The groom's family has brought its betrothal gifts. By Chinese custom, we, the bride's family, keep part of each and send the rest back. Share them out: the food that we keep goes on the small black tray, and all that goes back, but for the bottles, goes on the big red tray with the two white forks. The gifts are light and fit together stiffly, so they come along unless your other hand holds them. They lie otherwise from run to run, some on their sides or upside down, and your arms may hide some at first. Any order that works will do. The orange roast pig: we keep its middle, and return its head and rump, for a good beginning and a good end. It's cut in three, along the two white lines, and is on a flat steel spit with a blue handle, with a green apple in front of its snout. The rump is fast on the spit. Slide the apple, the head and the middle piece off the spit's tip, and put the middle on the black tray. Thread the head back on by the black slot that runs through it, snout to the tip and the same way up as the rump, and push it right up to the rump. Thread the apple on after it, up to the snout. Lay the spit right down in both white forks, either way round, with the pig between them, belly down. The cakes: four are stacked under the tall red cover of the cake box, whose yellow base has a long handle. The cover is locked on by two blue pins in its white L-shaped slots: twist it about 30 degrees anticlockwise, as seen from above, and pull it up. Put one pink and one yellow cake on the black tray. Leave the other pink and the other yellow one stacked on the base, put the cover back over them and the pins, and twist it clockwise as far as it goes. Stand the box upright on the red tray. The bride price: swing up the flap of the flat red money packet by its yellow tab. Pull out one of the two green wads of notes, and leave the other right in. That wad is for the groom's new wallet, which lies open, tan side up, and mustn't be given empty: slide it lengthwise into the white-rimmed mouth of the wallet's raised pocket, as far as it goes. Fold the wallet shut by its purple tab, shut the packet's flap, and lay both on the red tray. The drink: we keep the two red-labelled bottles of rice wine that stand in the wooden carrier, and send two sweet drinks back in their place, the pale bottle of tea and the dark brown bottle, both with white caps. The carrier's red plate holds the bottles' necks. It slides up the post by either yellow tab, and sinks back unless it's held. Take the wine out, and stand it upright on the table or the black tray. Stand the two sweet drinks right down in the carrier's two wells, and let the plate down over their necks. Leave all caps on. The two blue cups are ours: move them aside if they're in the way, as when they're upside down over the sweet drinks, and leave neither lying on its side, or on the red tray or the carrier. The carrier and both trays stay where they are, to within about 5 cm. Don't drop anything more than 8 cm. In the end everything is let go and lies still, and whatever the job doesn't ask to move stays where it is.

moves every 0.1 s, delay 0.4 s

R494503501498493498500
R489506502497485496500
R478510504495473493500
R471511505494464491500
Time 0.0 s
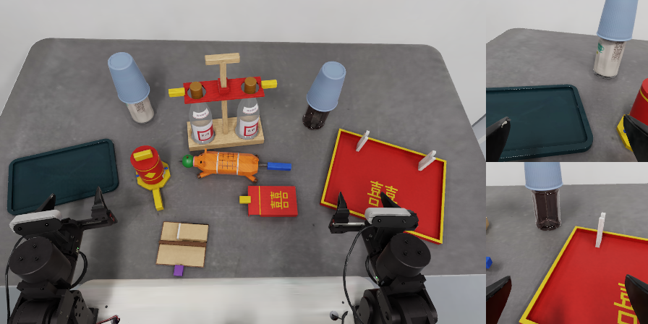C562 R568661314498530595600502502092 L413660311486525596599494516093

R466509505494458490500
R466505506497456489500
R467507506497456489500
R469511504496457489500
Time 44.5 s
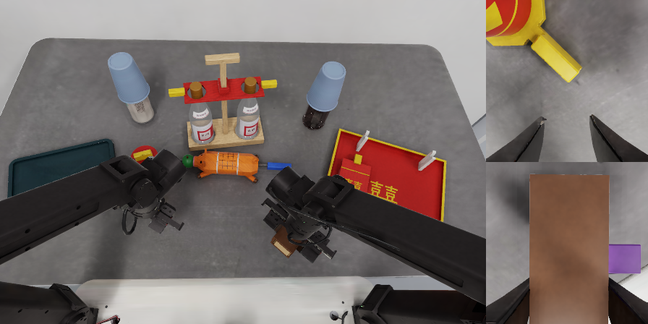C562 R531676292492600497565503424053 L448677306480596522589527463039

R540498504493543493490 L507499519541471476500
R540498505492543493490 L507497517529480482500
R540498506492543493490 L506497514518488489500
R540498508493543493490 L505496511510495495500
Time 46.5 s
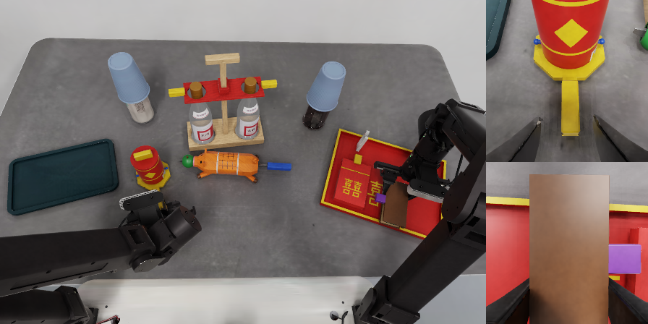C562 R599681321489595471405499532053 L450682313477567570595500531042

R496498496497500501490
R497497494497500501490
R497497494497500501490
R497497494497500501490
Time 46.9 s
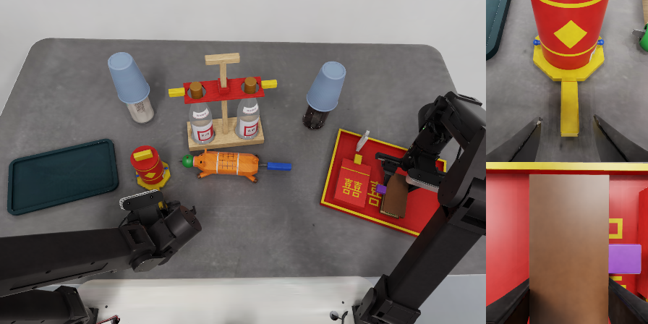C562 R600684326489595470406500533053 L450682313477567570595500531042

R497497494497500501490
R498498496
R499498498
hold
hold
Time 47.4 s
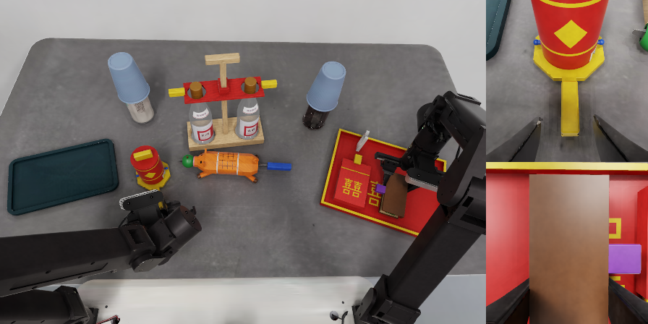C562 R599683325489595469406500533053 L450682313477567570595500531042

hold
hold
R500507499
R500514499
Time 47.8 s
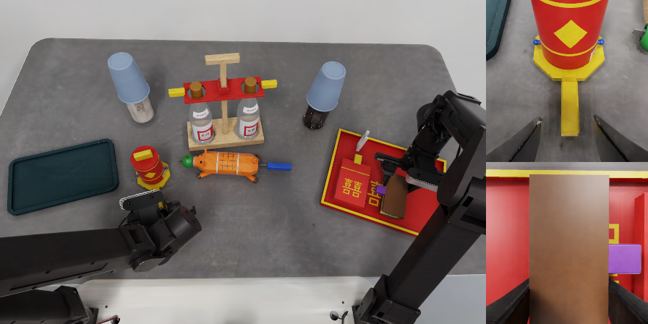C562 R599683325489594468406500533053 L450682313477567570595500531042

R500515499
R501511500500500499490
R501505500
R501503500
R501502500
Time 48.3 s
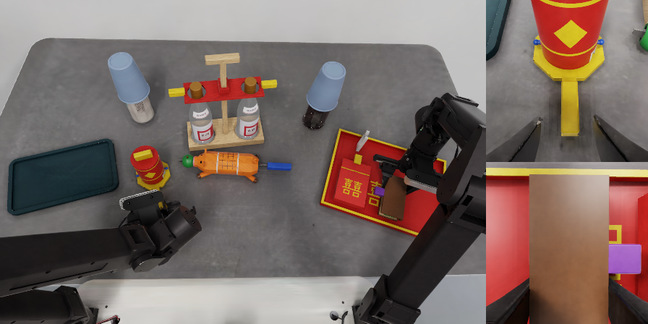C562 R599686324488594468406500533053 L450682313477567570595500531042

hold
hold
hold
hold
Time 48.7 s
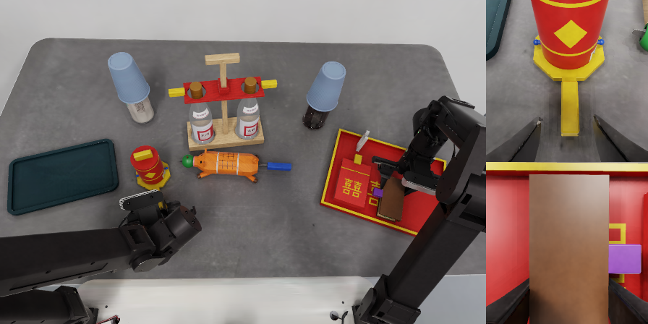C562 R599687324489594468406500533053 L450682313477567570595500531042

R500501499499500500514 L498505506
R499500499499500500513 L497510512
R499499500500500500511 L497514514
L498515514
R502483506 L499512511
R504467511 L499508507
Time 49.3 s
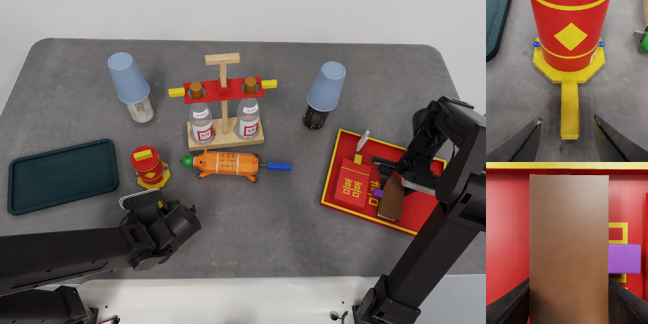C562 R599687324489594467406501533063 L449683315476567570595500532042

R503473508 L500505503500501500460
R500489500 L500504501500501500460
R499499497 L500503499500500500471
L499502499500500500485
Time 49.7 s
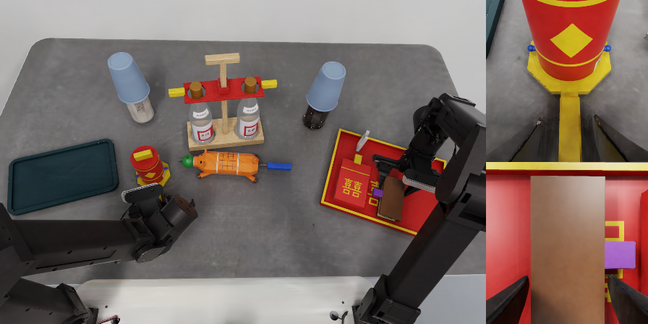C562 R600682327490594468406501533064 L449687319477567570595500531042

L499502499500500500485
L499502499500500500485
R493498500502492502500 L500495496499507500490
R485497500504484503500 L500487494499513500490
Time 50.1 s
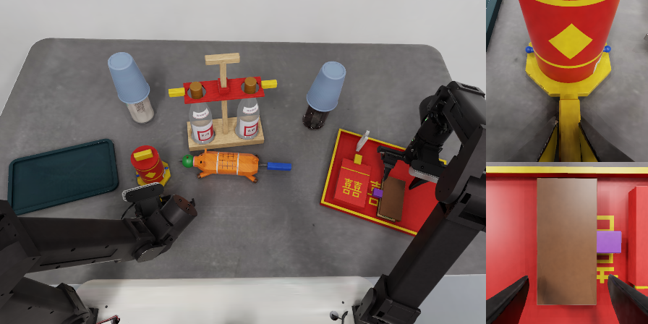C562 R600679327489594468406501533064 L449687319477567571595500531016

R471495501508471505500 L502483488500525501490
R464494502511463506500 L503481485502534501490
R460493502512457506494 L505487483504538501490
R460494503512456506494 L508492483504540500490
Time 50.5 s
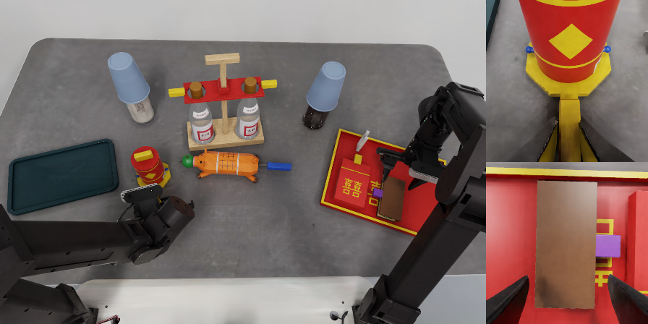C562 R597679326490594467403498525064 L448686317483569571597500524016

R459494503511455506494 L509498487504535500490
R459494503511455506500 L510500491505531499490
R459493502511455506495 L510500496505520498490
R459493502511455505500 L510500496503512498490
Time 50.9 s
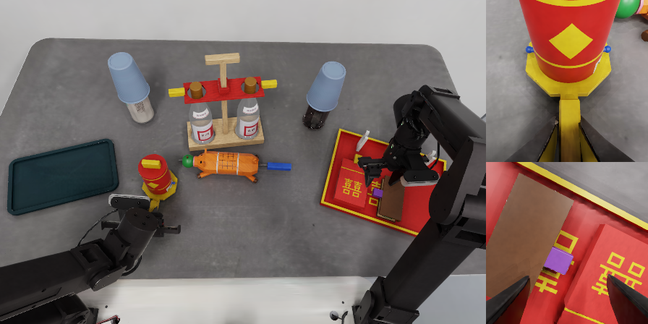C562 R583677325497597476404491475059 L448685308514571569598500481016

R459493503511455504495 L508502498502506498490
R459493503511455504500 L506506500501503498490
R459492503512455503500 L505504499501503498490
R459492503512455503500 L503503497
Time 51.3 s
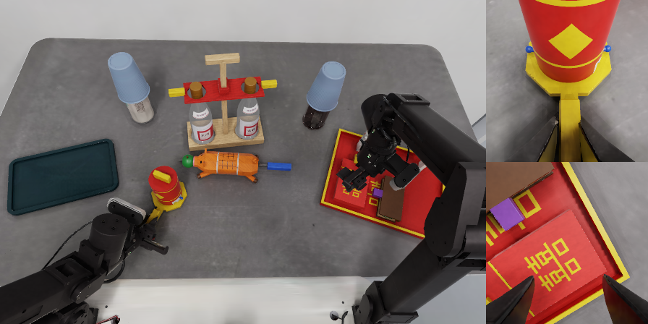C562 R567674324499599487433490427054 L449687306530569566590501457016

R459492504512455502495 L502503496
R459492504512455501495 L502503496498502500490
R458491504512455501494 L502503496498502500490
R459491505513455500500 L501503496498502500490
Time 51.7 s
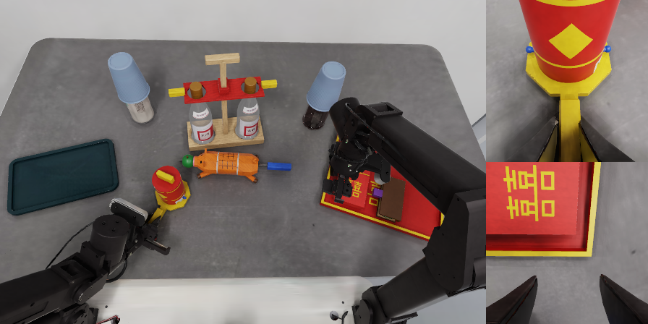C562 R551672323498600498483498401051 L450687307532566568590501456016

R459491505514456500500 L501503496
R458490505515456500500 L501503496
R458490505516456500500 L501503497
R457490506516456499500 L501502497
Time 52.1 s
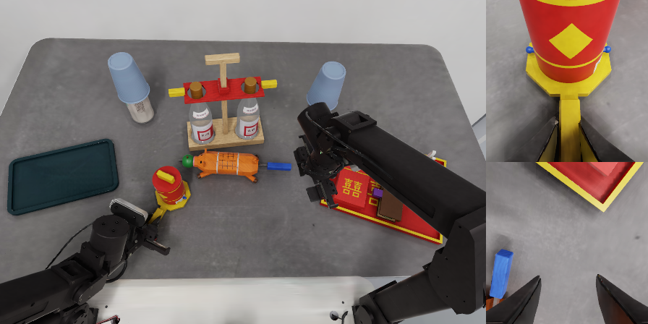C562 R535670322493600507539509408043 L450687307532566568590501456016

R457489507517456499500 L501502497
R456489507517456499500 L501502497
R455488507518456500500 L501502498
R454488507519456500500 L500502498
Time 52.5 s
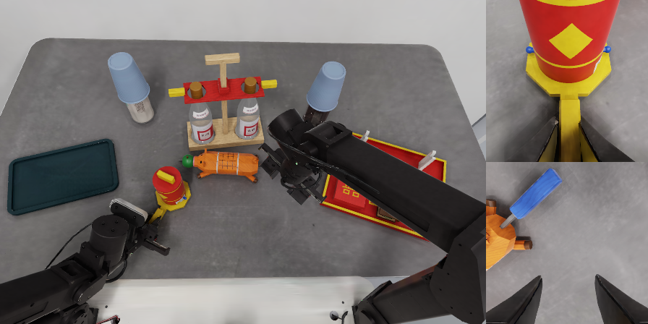C562 R520668321486598515581520444043 L450687306533566568590501456016

R453487507520457500500 L500502498
R452487506520457500500 L500502498
R452486506520457501500 L500502498
R451486506521458501500 L500502498
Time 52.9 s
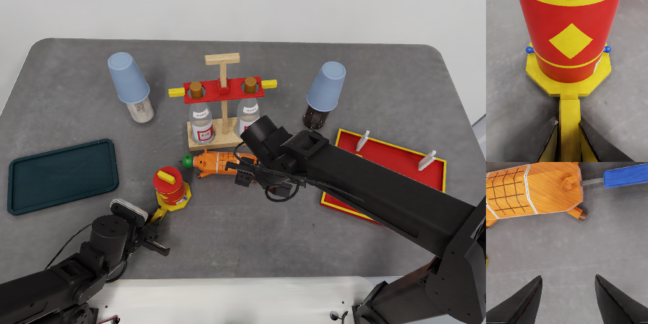C562 R505665320477595521597524498043 L450687306533566567589501455016

R450485505522458502500 L500502499
R450485504522458502500 L500502498
R450485504519465502500
R450485503517471503500
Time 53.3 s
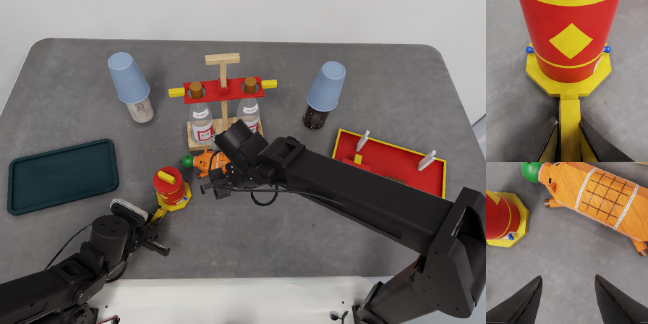C562 R490663320466591524584518552043 L450687306533566567589501455016

R455485502511483504500 L500502498
R460486502506492504500 L500502498
R470488503503497503500 L500502498
R479492503502499503500 L500502498
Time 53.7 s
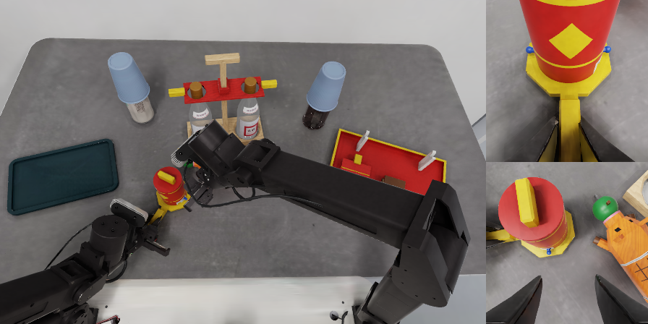C562 R474661319455586524552503585043 L450687306533566567589501455016

R489494504502501503500 L500501499
R492494504502501503500
R493494504502500503500 L500502498
R493494504502500503500 L500502498
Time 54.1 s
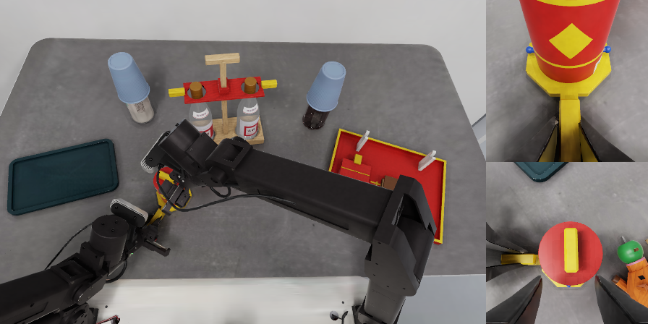C562 R464658318452585523545501589043 L451687306534566567589501455016

R493494504502500503500 L500502499
R493494504502500503500
R494495503502500503500
R496497502
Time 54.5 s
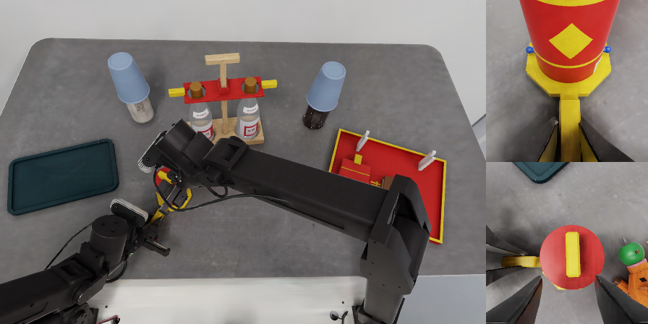C562 R463659318453585523546501589043 L451687306534566567589501455016

R498498501
hold
hold
R498504503500499500500
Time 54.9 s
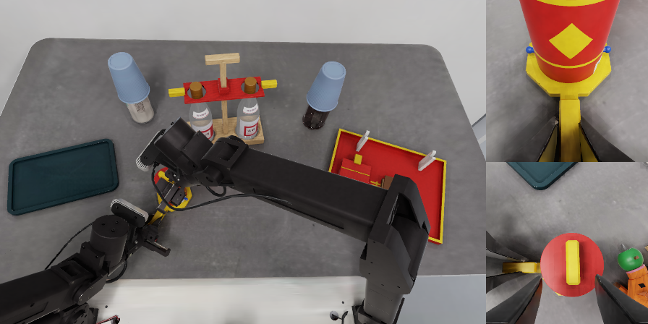C562 R462657319451583525546500589043 L451687306534566567589501455016

R497508506501498501500
R493515508
R489519508
R490517504
R493509502
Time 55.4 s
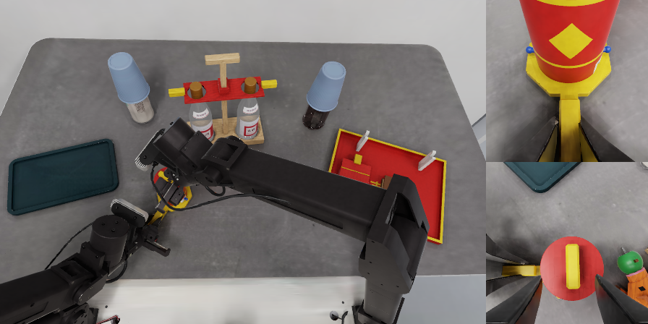C562 R461658320450583525545500589043 L451687306534566567589501455016

R495500501500499501460
R498501500500499500460
R499500499500499500471
R500500499500499500489
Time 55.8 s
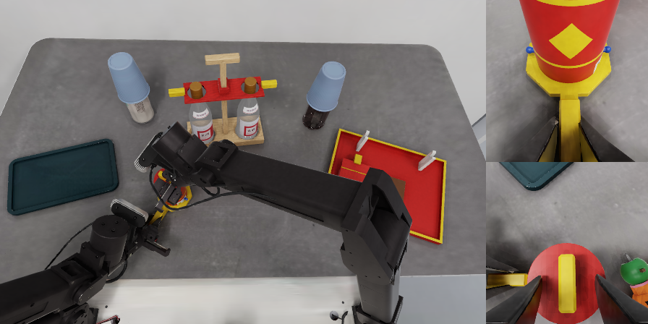C562 R458664323450583526545499589043 L451687306534566567589501455016

R500500499500499500489
R500500500500499500489
R500500500500489500490
R500500499500479499490
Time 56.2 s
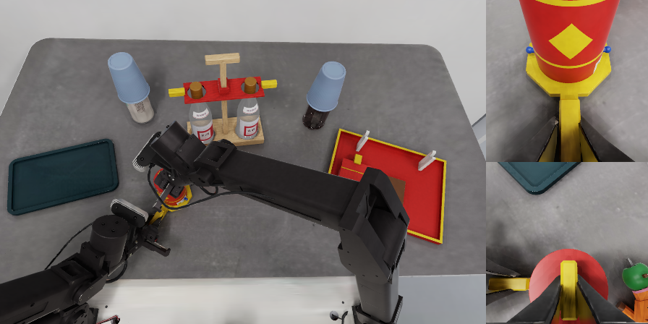C562 R458664322449583525544500590012 L451687306534566567589501455016

R500501499501472499490
R500501498501469499490
R500500498501469500490
R500500497501469500490
R501501498502480500490
R501500498501490500490
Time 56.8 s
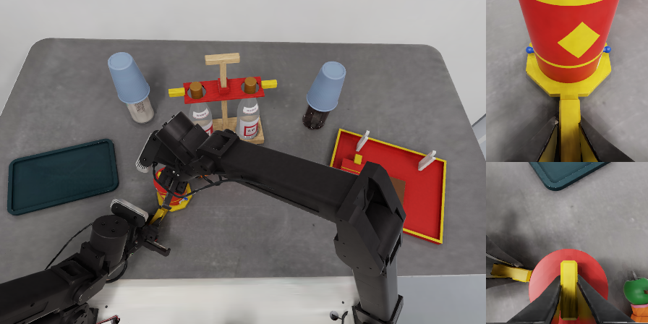C562 R457664322445583509517501599012 L451687306534566567589500455016

R500494499501497500490
R500487499
R500472499
R499458500 L497500500
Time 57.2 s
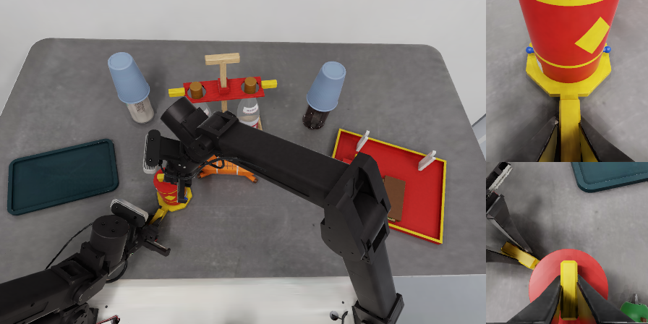C562 R458664322444583495492500600012 L451687306534566567589500455016

R500450500 L497500500
R503452496 L497502500
R504460495 L497501500
R504470495497499499490 L498500501
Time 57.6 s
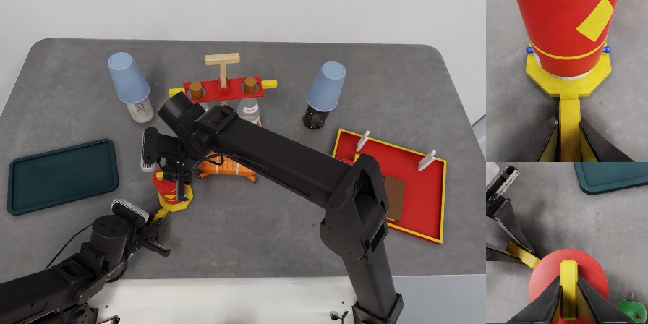C562 R457656322444583496491499600012 L451687306535566567588500453016

R524488495497499498490 L498501500
R543499496497499498490 L498501501
R558507499
R559508501
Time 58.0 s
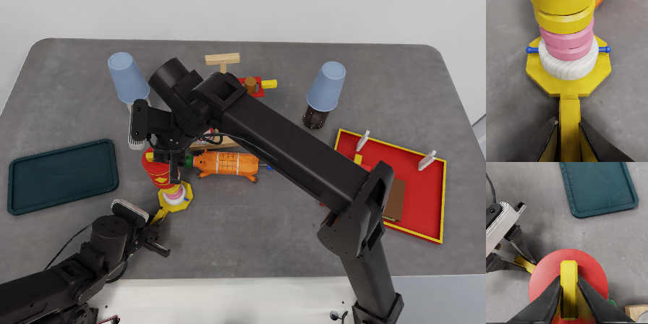C562 R457639323443582497491497600012 L451687306535566567588500453016

R547517499501498503490
R534525499501498503490
R518521498500498503490
R509513498500498503490
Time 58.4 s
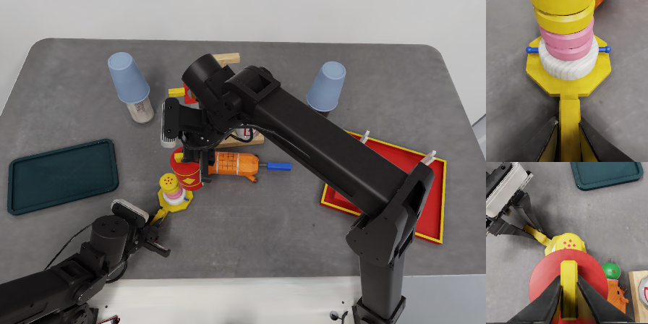C562 R477642323447584495492501600012 L451687306535566567588500453016

R501502498500498504490
R499497497500499503490
R499496497499499503490
R499496496
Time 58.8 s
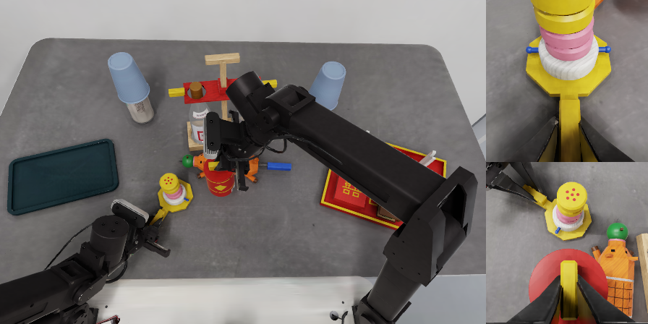C562 R488652323447585495491500600012 L451687306535566567589500453016

R499496496
R499496496
R500497497
R500499498
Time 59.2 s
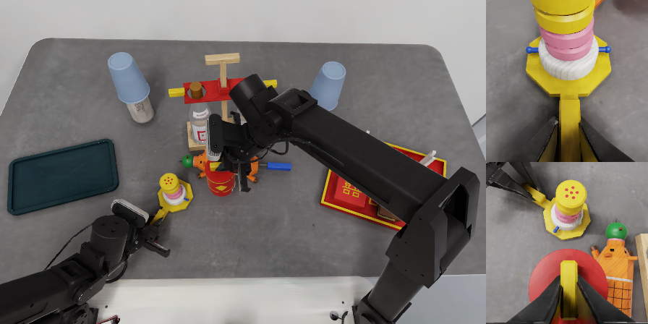C562 R488652323446584496491499600012 L451687306535566567589500453016

hold
hold
hold
hold
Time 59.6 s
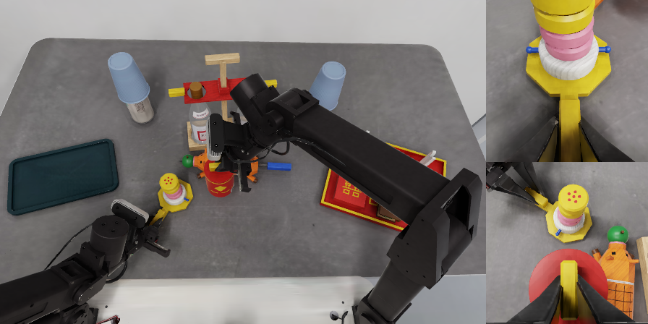C562 R487651323444583495490500599012 L451687306535566567589500453016

hold
L498500500500499500529
L498500500500499500529
L500497502501499500522
L498496504502498501505
L493485494
L490474484
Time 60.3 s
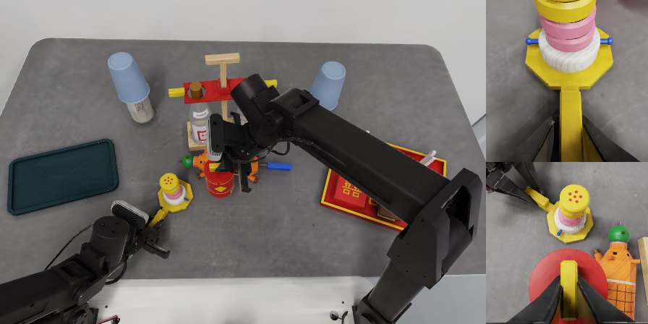C562 R487651322444583494490500599012 L451688304536568565588499453039

L505459506492502503510
L519451531482503508510
L529445547482504507516
L528451543484505507512
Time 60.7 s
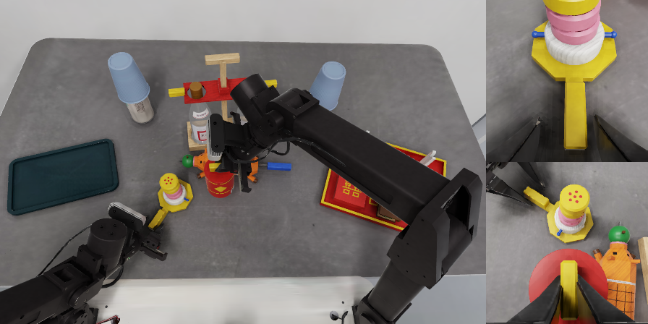C562 R487651322444583494490500599012 L447686301531569566590501456043

L521466529490504504507
L516475520496503500500
L512485511500503497500
L511487510503503496500
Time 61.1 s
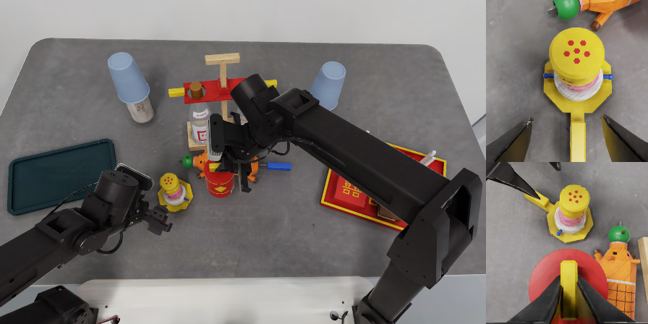C562 R487651322444583494490500599012 L453670314520587544589502455062

L510489508504503495500
L511488508505502495500
L511488509505502495500
L511488509505502495500
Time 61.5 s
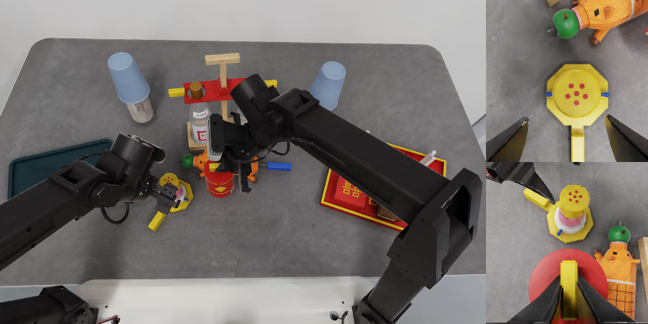C562 R487651322444583494490500599012 L454666317517591537589502454063

L509490507504502496500
L506494504503501497500
L503497502
L501498501
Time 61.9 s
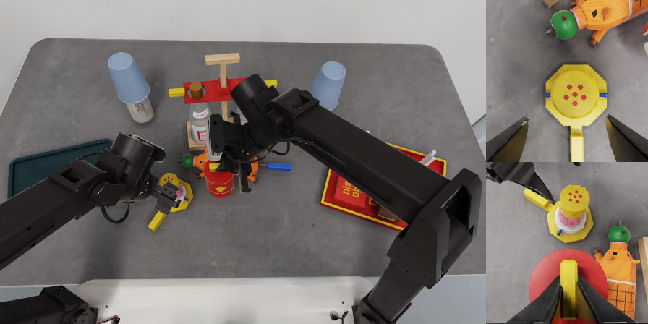C562 R487651322444583494490500599012 L455665318519590539589501454063

L500500500
hold
hold
L502507503
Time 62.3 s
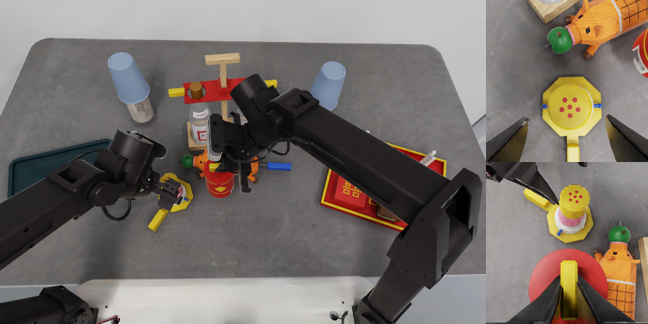C562 R487651322444583494490500599012 L457663319522589541588500453063

L504513506
L505518509
L505517509
L504513507
L503508505
L501504503500500500460
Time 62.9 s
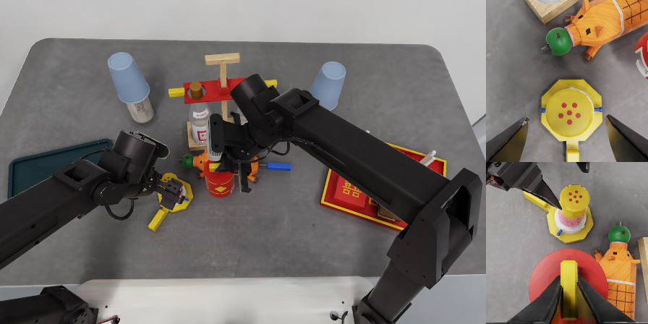C562 R487651322444583494490500599012 L458667321522589541588500453063

L500503501500500500460
L500502500500500500460
L500502500500500500460
L499502500500500501460
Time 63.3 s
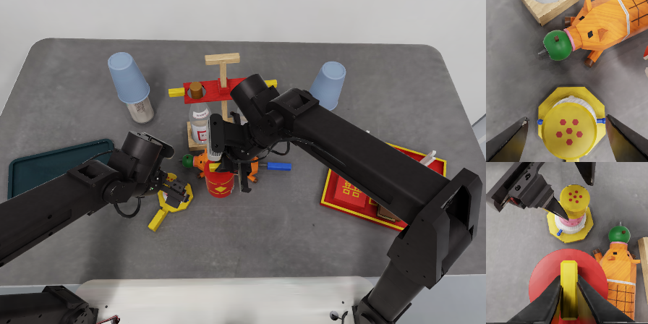C562 R487651322444583494490500599012 L459670323522588541588500453050

L499502500499500501460
L495496500
L492490501
L471491506
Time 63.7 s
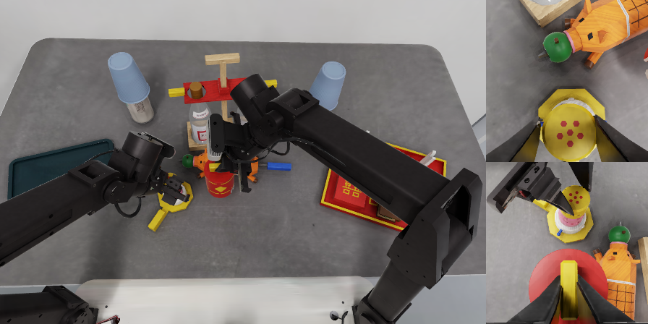C562 R487651322444583494490500599012 L459670323522588542588500453042

L455494511
L444503512
L446508510
L448512510501503500490
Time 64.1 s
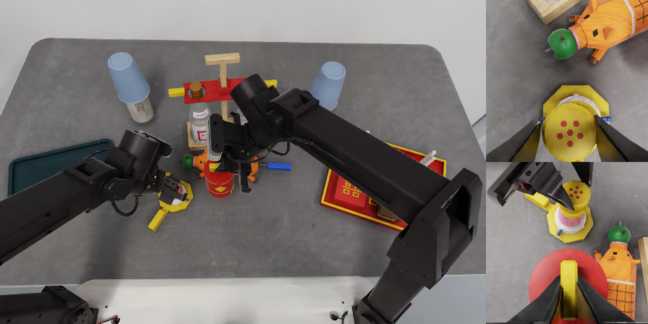C562 R487651322444583494490500599012 L455668324522589541588500453043

L449515512501503500490
L451519512501504500490
L452519513502504500490
L459517512502503500490
